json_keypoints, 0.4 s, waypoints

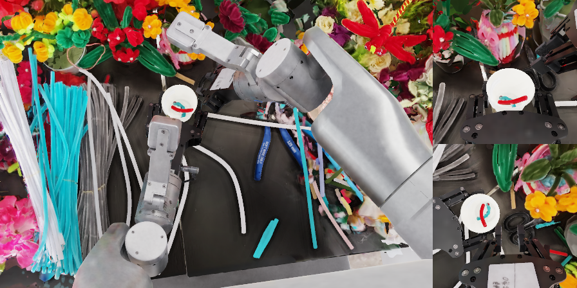R 409 6 78, 28 40 -87, 78 -62 -3, 21. L 393 57 40, 91 -28 -31, -30 -95 0, 54. Camera 123 35 1035, 19 -3 -98, -14 -99 0
{"right": {"points": [374.8, -42.1, 182.7, 392.8, 18.8, 78.8, 425.0, -7.0, 77.5]}, "left": {"points": [284.3, 91.1, 77.6, 382.1, 21.8, 40.3, 404.2, 92.5, 40.1]}}

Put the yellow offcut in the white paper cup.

{"right": {"points": [340.3, -128.3, 155.3, 372.3, -88.7, 44.7, 405.7, -111.4, 53.9]}, "left": {"points": [284.5, 91.3, 77.7, 382.5, 22.3, 40.6, 404.2, 91.9, 40.3]}}
